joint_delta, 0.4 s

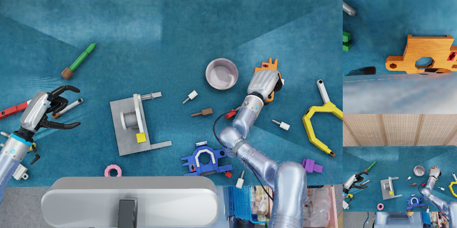R joints 55 -106 31 -55 -6 65 -98, 502 -355 47, -4 -31 -95, 99 -14 0, 81, tips -22 77 135, -34 141 146, -35 76 91, -47 74 74, -61 70 60. L joints -29 -63 -6 -91 93 68 -53, 395 223 270, 4 -98 -17, 96 0 27, 78, tips 14 80 136, 30 141 150, 31 83 91, 43 84 73, 56 79 58. Camera 235 -33 1152, 16 0 -99, 1 -100 0

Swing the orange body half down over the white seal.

R498492498516495492506506t500500500i500500500 L500500500500500500500506i500500500
